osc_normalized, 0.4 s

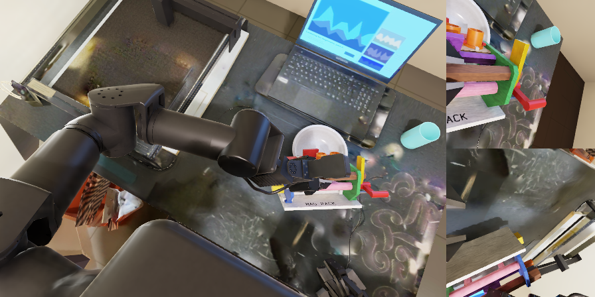R 208 -266 134, 54 71 -45, 63 1 78, 31. L 402 -149 197, 42 -62 -66, -85 -52 -6, 20. Camera 166 16 899, 24 13 -96, 49 -87 0

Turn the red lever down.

[0.000, 0.000, 0.000, 0.000, 0.000, 0.000, 0.41, 0.044, -0.025, -0.011, -0.027, 0.081, 0.031, 1.00]
